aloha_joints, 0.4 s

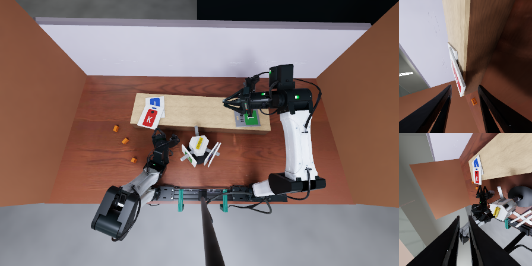R joints 6 96 114 -77 -61 45, 324 -72 396, 16 89 -42, -25 -37 -90, 16. L joints -16 69 9 33 -32 80, 306 243 97, 89 27 -38, -39 -2 -92, 44. Camera 23 32 896, 34 -1 -94, 1 -100 1
[-0.284, 1.208, 0.158, 0.574, -0.564, 1.394, 0.45, 0.109, 1.667, 1.995, -1.351, -1.060, 0.787, 0.16]

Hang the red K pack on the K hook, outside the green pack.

[-0.199, 1.379, 0.162, 0.785, -0.543, 1.552, 0.45, 0.109, 1.667, 1.995, -1.351, -1.060, 0.787, 0.16]
